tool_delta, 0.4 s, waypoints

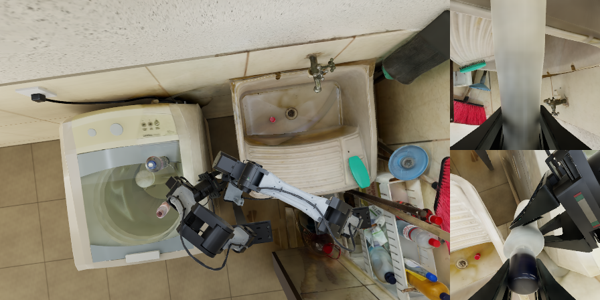R 29 1112 -40, -22 98 -2, -96 -21 17, 23. L 8 1176 -49, 75 47 47, -49 -9 87, 33. Camera 1379, 0 100 4, 100 0 0

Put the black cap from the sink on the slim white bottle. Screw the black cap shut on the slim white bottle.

R501498510501501588477 L494500500499497499467
